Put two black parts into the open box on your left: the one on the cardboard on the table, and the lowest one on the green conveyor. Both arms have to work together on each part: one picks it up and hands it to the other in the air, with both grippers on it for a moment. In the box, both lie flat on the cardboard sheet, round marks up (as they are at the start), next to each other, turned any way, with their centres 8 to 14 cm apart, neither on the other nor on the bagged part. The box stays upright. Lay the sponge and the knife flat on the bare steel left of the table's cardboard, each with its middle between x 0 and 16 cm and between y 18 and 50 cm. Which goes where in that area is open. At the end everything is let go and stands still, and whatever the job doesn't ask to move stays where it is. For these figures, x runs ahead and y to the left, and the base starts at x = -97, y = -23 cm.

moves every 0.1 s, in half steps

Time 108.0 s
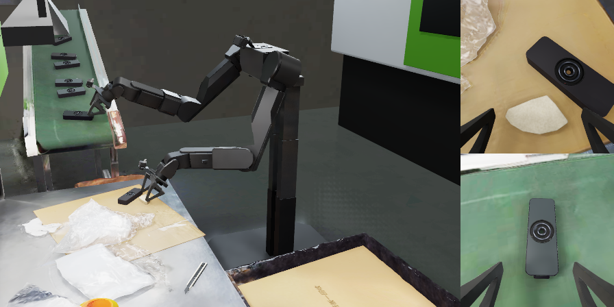C520 R345637763421561510490471595078e444641795 L411710699437573475466503594098e512665689

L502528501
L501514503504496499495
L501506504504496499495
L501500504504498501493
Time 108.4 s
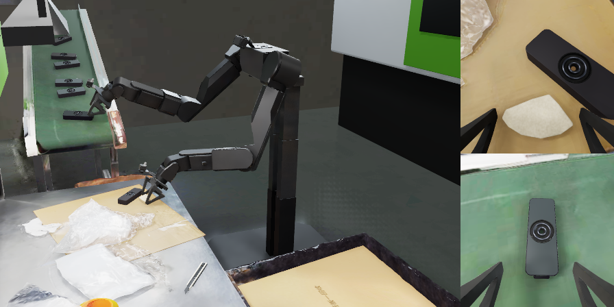C520 R345637763421561510490471595078e444641795 L411713699437574475466503594093e512665690

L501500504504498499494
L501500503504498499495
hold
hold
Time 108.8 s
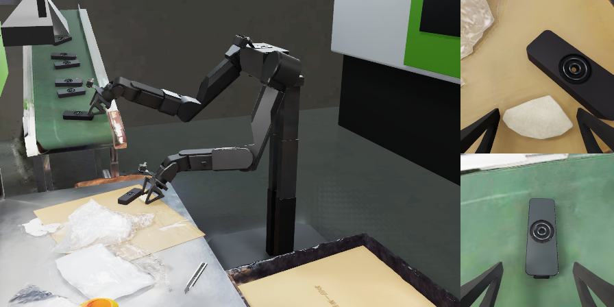C520 R345637763421561510490471595078e444641795 L411713699437574475465502594088e512665690

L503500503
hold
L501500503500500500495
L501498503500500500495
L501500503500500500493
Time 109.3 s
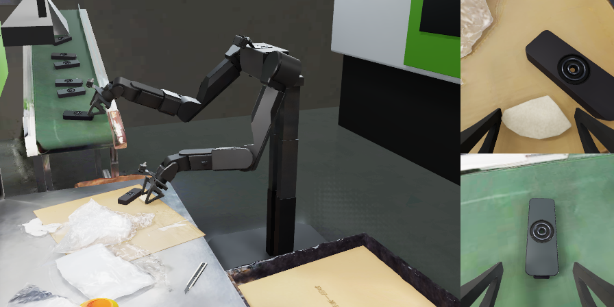C520 R345637763421561510490471595078e444641795 L410713699437574475465501594083e512665690

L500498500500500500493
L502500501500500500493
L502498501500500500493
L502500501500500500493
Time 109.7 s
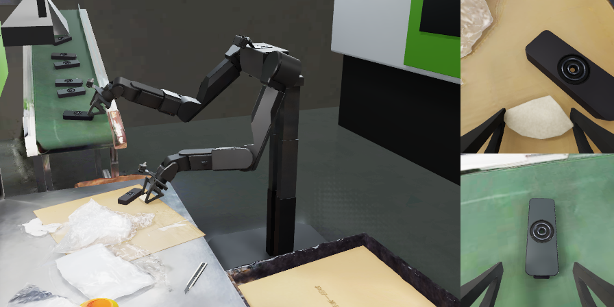C520 R345637763421561510490471595078e444641795 L410713699437574476465501594071e512665690

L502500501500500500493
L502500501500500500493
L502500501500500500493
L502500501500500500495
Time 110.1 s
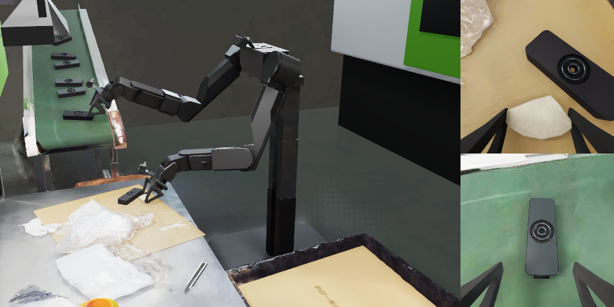C520 R345637763421561510490471595078e444641795 L410713699437574476465501594067e512665690

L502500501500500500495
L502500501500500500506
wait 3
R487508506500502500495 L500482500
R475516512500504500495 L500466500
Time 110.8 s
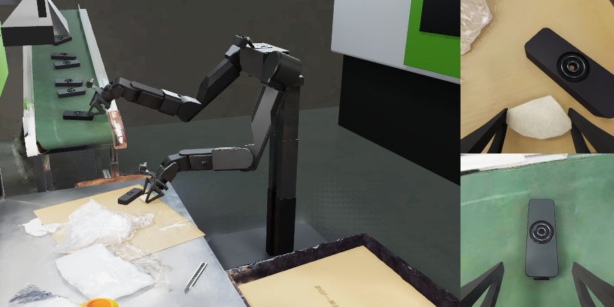C520 R345637763421560510490471595076e444641795 L411713699438574476465501594067e512666690

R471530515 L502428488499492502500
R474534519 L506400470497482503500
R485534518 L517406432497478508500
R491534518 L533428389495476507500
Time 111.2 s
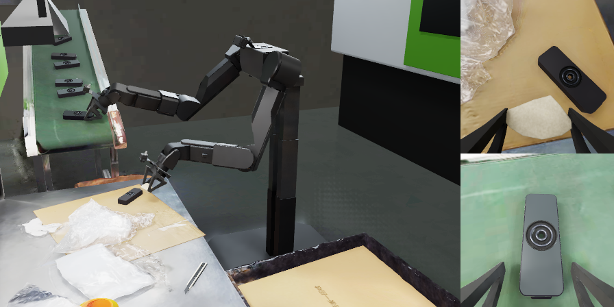C520 R340643765421560511491470595073e443640796 L414699695442575470454499589067e514665688

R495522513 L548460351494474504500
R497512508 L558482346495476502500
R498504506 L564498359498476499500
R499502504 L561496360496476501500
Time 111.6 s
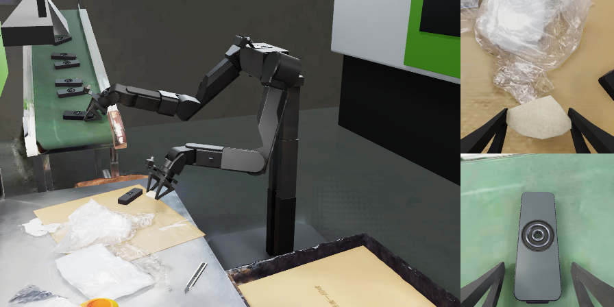C520 R340644766421560512491470595073e443640797 L423697672446575461441500581067e522665678

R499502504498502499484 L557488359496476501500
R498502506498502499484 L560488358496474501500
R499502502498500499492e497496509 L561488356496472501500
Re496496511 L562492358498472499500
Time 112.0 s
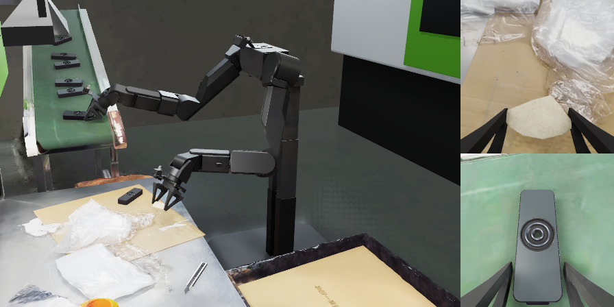C520 R339645766421561511492473596056e443640797 L435697645454574452427499568067e531662669

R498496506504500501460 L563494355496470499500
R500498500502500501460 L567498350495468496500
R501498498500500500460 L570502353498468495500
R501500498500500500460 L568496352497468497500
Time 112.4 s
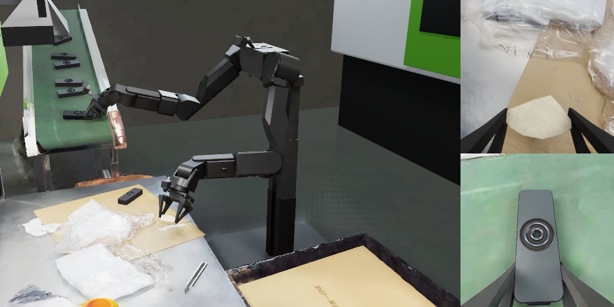C520 R339645767421560511492472596044e442640798 L445697624463575445416499555067e535660663

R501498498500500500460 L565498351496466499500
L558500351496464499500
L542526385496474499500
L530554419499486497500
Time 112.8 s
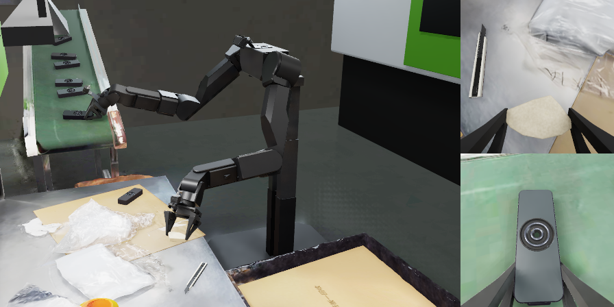C520 R339645767421560512492471595044e442640798 L455702599474573437407499536067e534656659

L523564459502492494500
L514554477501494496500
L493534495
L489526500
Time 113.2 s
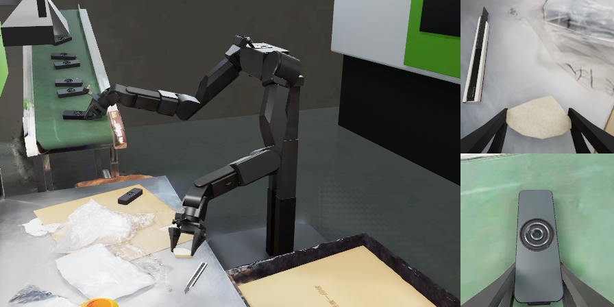C520 R339645767421560512492471595044e442640798 L459712595478573436406502534067e533657660

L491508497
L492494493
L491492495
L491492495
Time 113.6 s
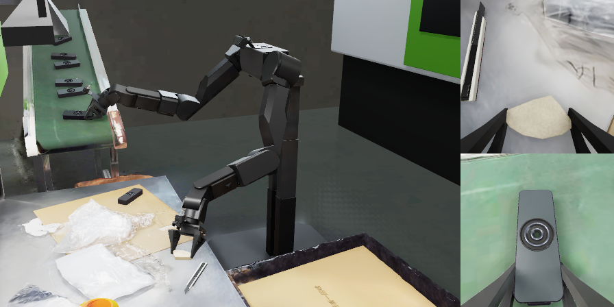C520 R339645767421560512492471595044e442640798 L459714595478574436406501534067e531657660

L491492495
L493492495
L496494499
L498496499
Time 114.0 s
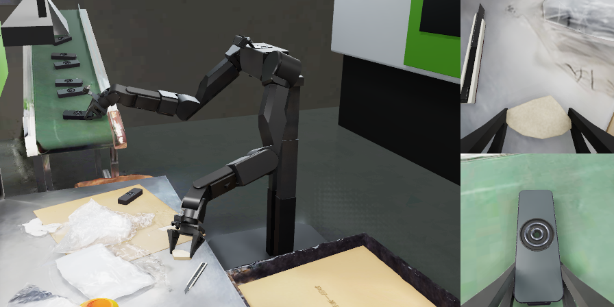C520 R339645767421560512492471595044e442640798 L458714594478574436406501534067e531656660

L498496499
L498496499
L498496499
L498496499
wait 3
R501484496 L500498500500500500525
R503468491499498502490 L500496500500500500525
R522440480497492514490 L500496500500500500516
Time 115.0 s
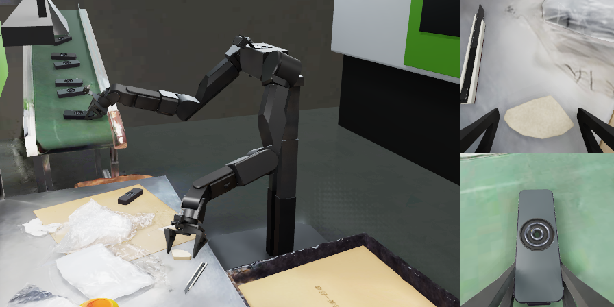C520 R340645767422561512492471595044e442640798 L458714594478574436406501534089e531656660

R536412468496488528490
R573422462486468523490
R602464461479446505490
R620478485477446505490
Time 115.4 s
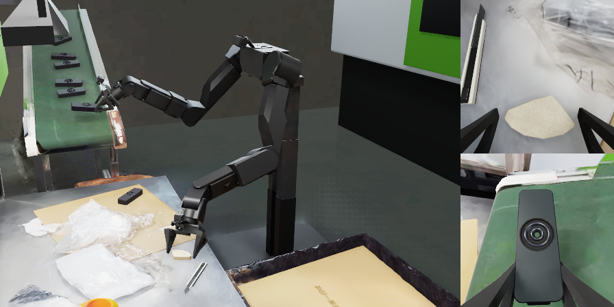C520 R353634755417554485469479593044e448647802 L458714594478574436406501533090e531656660

R621474498477450507490
R621480487476448507490 L501484498
R614490483477448505490 L501468498
R605508479478448501490 L495432507
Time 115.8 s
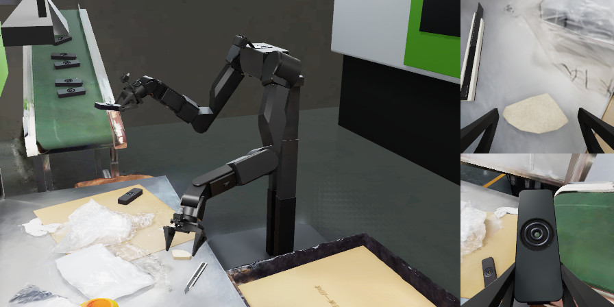C520 R380632748436546439430495571044e461658814 L457711596478576438405499532090e532656660

R595522476480448502490 L497406516
R590546460498450499490 L497412522491528501500
R587566450516454497490 L497434527491552501500
R585576428520450496490 L511460536492560497500
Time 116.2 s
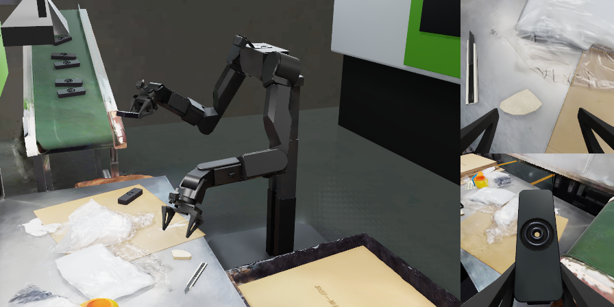C520 R399640739462545419409495540044e465661821 L453697602463574444415498553090e540654656

R576592422521452495490 L510468544494560500500
R562604424522454493490 L503470554496562501500
R555600422519454494490 L501474558494562498500
R552596418519454494490 L502476556494560498496
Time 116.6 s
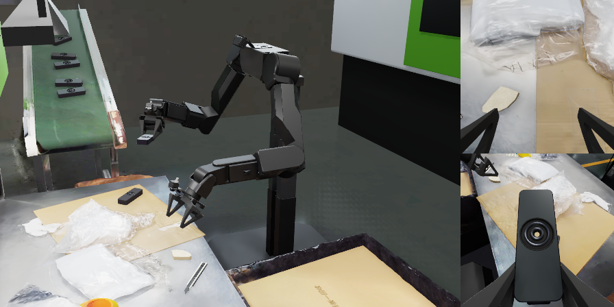C520 R413658726489557418401494510044e463660820 L452693613444573462441497581090e553650651

R548588415518454496490 L503480558494560498500
R552588410518454496490 L506484557494560498500
R554590411519456494490 L508488558497560497500
R545576427517462495490 L506488555495560496500
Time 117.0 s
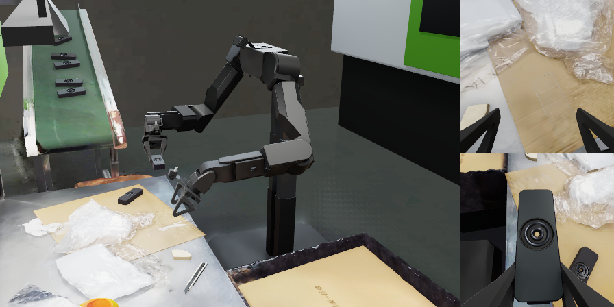C520 R424678709518567428404496473044e454653807 L449688629431572494488497599087e558641643

R537562437514468496490 L505488553494558498500
R524542455511480498490 L497484546496556499500
R518528466508486496490 L498484542496556499500
R511512481503492499490 L498486537494556498495
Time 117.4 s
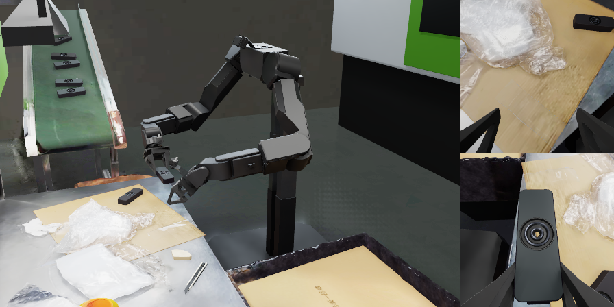C520 R429686702529570435409500459044e449648798 L448685642432570521528498596087e555635639

R504500489 L500490536495556496495
R501492490e491488497 L498490535495554496500
R501492490e490486499 L496492535494554498500
R499494496 L494494542496554499500
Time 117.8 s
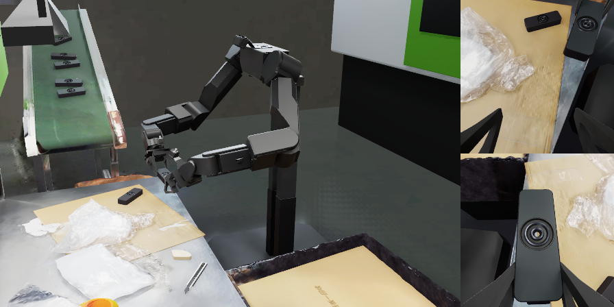C520 R431686701530571436409501458044e448647796 L447680653449571549570501572082e543629635

R494492500 L487496550499554497500
R494494500 L480498563499552497500
R496494499 L476496564501546498500
R496496499 L476498564501526498495e441484505
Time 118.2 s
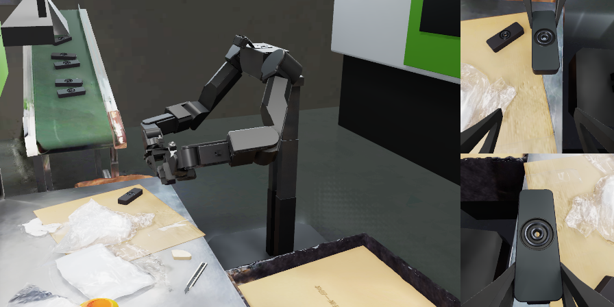C520 R430686700530571436409500458044e448646796 L443677666468570564590501543081e528628636

L472500567501504498494e466484501
L495512549496504494500
L501506540499506497500
L498504523
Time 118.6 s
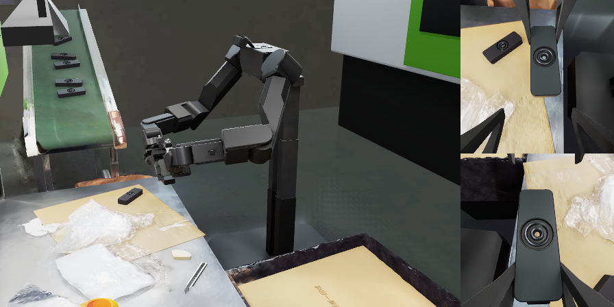C520 R430686701530571436409500458044e448646796 L440678673470571563590500543076e524626637

L500500519
L502502511
L504500508
L504500508
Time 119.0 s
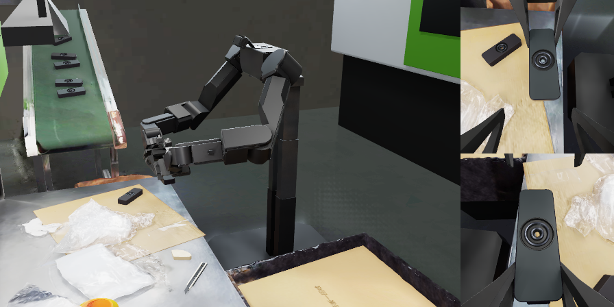C520 R430686701530571436409500458044e448646796 L440678675470571564591500542076e523627637

L504502508
L502502505
hold
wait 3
L497504509
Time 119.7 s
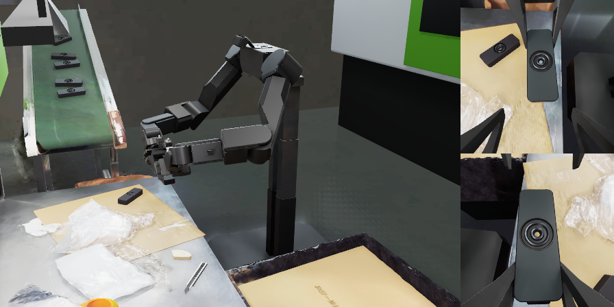C520 R430686701530571436409500458044e448646796 L440678675471571564591500541076e523627637

L494510517500498500500
L494518530
L498526535501498498500
L502536537499496496494
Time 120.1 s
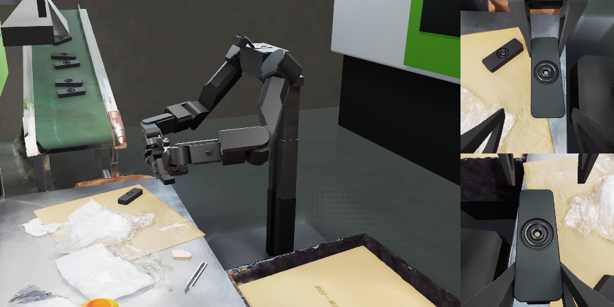C520 R430686701530571436409500458044e448646796 L437679679468570563590502544076e522629639

L504538537499498496494
L501528532501500498495
L502524524
L506516513501498498487
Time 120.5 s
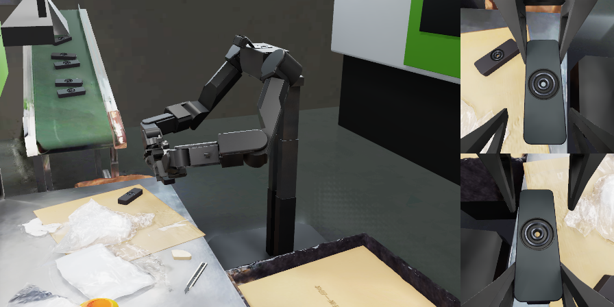C520 R430686701530571436409500458044e448646796 L436684685468571562589502545066e520633641

L509512505501498496488
L510508501501500496494
L508506501
L506506500
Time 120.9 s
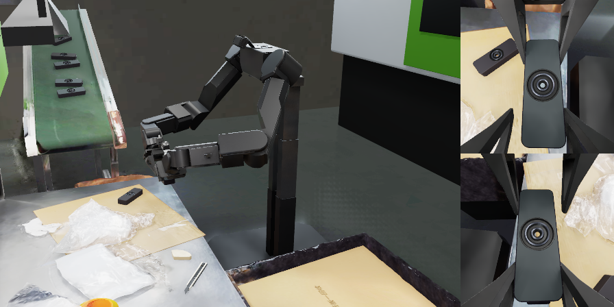C520 R430686701530571436409500458044e448646796 L436685686468571562589501545056e521633642

L506506500
L507506498501500498460
L505506498501498498460
L503504497498498499460
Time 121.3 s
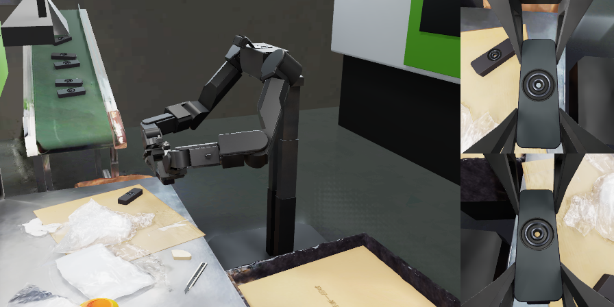C520 R430686701529571436409500459044e448646796 L436685686468571563589501545044e521633642

L503502497500500500460
L501502496500500500460
R501496498 L499500496
L499500496
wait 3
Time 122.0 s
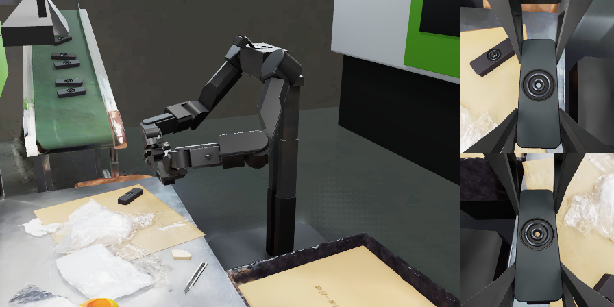C520 R430686701530571436409500458044e448646796 L437685686468571563589501545044e521633642

L501502496
hold
R500498500500500500532
R500498500500500500532
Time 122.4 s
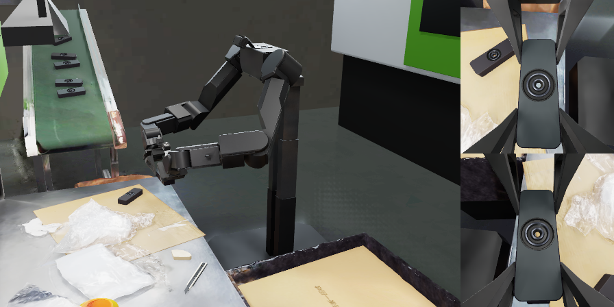C520 R430686701530571436409500458056e448646796 L437686686468571563589500545044e521633642

R502498501500500500529
R500498500502500501509 L497492501
L496490501
L496490501
